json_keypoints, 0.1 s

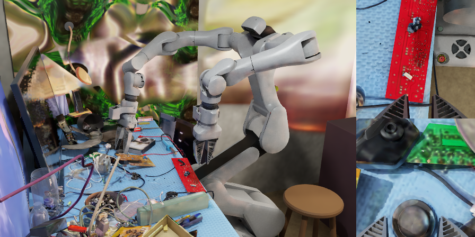R 625 -100 28, 24 9 -97, 34 -94 -1, 59. L 395 339 131, 1 -17 -98, -100 -4 0, 27. Camera 965 1626 817, -32 -88 -34, -94 34 0
{"right": {"points": [596.0, -111.2, 143.8, 611.5, -63.0, 28.1, 638.6, -136.8, 27.7]}, "left": {"points": [394.8, 359.6, 249.0, 371.9, 337.8, 130.9, 418.9, 339.7, 130.8]}}

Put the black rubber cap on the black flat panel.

{"right": {"points": [596.1, -111.1, 143.7, 619.0, -82.9, 27.9, 631.5, -117.0, 27.8]}, "left": {"points": [394.7, 359.4, 249.0, 371.7, 337.8, 130.9, 419.1, 339.7, 130.8]}}
